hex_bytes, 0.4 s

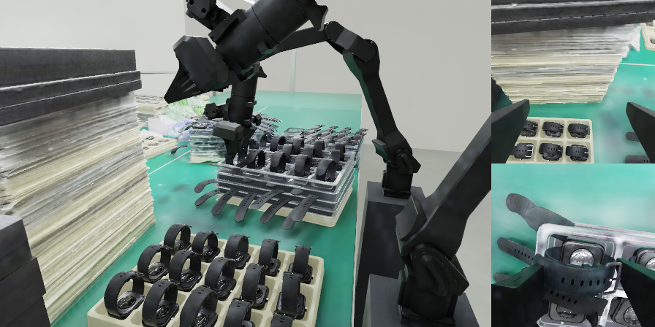R -25 238 769, -14 99 5, 32 0 95, 55. L -83 55 477, -76 60 25, 30 -1 95, 86. Camera 353, 0 33 95, 100 0 0

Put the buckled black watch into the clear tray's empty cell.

8018007EC80080F80934C800800800800800800000
